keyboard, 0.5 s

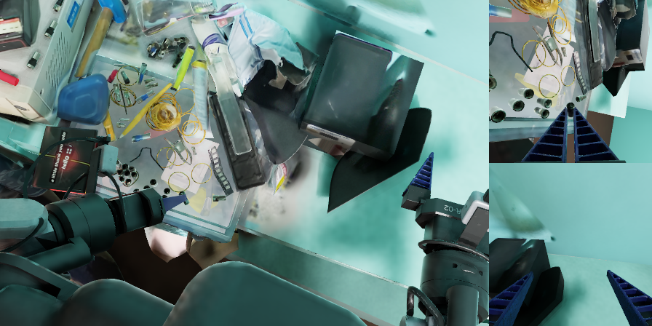R 331 891 187, 25 26 93, 96 1 -27, 103. L -107 988 157, 66 65 38, 69 -72 2, 10. Camera 1084, 0 98 21, 100 0 0

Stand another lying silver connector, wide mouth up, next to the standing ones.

L> a12 r5 s4 i19 e3 j6 x10
